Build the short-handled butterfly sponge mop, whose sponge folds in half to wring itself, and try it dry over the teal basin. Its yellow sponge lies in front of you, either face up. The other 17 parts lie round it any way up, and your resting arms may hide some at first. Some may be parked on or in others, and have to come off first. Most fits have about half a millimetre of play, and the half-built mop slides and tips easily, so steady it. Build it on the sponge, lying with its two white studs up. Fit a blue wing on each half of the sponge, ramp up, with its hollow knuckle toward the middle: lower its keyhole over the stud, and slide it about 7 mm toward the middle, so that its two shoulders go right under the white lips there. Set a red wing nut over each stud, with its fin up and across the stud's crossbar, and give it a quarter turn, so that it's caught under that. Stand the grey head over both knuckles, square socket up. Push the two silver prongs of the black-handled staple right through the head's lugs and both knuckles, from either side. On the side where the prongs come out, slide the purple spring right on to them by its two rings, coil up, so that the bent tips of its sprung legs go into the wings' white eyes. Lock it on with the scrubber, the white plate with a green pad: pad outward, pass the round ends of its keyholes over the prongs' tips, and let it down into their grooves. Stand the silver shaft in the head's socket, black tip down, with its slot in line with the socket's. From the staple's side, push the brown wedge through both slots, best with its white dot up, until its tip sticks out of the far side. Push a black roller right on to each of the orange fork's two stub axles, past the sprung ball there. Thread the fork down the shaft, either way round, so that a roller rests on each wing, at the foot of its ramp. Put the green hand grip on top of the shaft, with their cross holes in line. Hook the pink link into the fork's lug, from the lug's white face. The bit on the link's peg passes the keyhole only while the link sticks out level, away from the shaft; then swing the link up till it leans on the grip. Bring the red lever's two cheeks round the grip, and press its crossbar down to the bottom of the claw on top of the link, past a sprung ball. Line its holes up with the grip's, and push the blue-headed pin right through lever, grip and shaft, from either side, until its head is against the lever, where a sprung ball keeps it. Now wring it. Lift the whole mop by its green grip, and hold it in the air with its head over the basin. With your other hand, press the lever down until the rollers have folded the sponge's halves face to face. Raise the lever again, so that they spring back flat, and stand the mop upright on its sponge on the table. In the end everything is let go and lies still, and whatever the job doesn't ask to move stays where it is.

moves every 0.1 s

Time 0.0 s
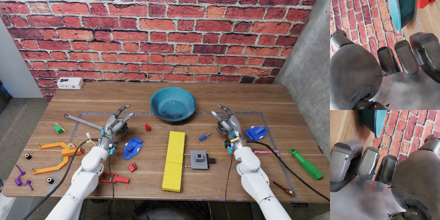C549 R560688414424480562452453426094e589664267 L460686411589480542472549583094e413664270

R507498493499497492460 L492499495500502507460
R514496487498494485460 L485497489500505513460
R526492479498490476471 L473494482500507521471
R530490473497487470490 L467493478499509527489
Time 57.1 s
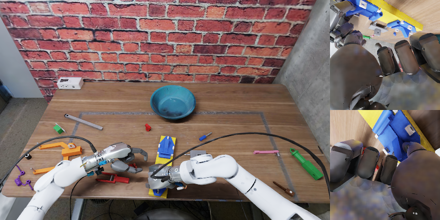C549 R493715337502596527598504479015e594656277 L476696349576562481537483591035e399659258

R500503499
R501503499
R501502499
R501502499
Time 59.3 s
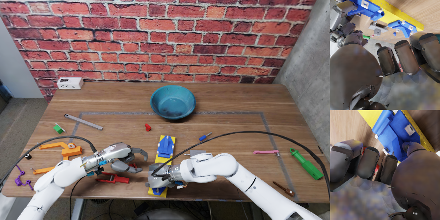C549 R493715338500596526598506479015e594656278 L476696349576562481537483591035e399659258

R503501504
R503500504
R502500503
R502501503
R502501503
R502500503
R502500503
R502501503
R502501504501501500490
R502500505
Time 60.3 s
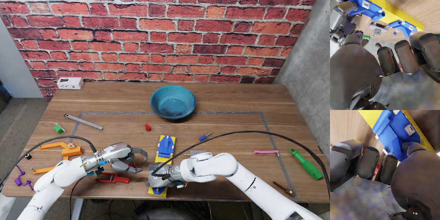C549 R493715339500596527598506479015e594656278 L476696349576562481537483591035e400659258

R502501506
R502501506500500500490
R502500506
R502500505
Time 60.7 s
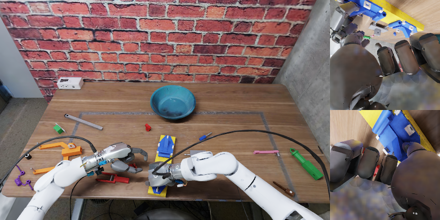C549 R493715340499596526598507479015e594656278 L476696349576562481537483591035e400659258

R502501504
R502501503
R502500503
R502500503
R502500503
R502501503
R501500502
R500500500500500500490
R500500500500500500518
R500500500500500500518
R500500500500500500515
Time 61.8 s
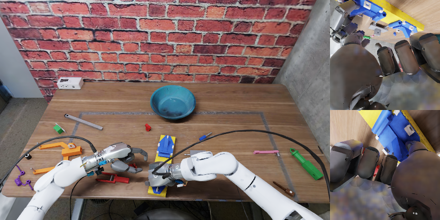C549 R493715340499597526598507479027e594656278 L476696349576562481537483591035e400659258

hold
hold
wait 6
R501491498 L502502511503501506496
R501483496 L503504522506503512500
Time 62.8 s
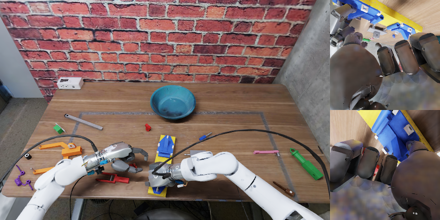C549 R493714338500597525598506479028e594656278 L476698351572567481539483590034e400658261

R501474497498502501500 L506502538510505518500
R501470499496503503500 L508502548512506523500
R504477508489509505500 L510500554514507525500
R508486515482514507500 L511499555515507525500
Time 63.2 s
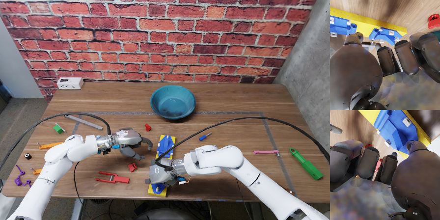C549 R494707337496599512595507471028e596654280 L479703368544589489553484584033e403655276

R511492520478517508500 L512499556514507525500
R511492520476518508500 L512501555513507525500
R511493521474519509500 L512500554513508525500
R511493521473520509500 L512501553513508525500
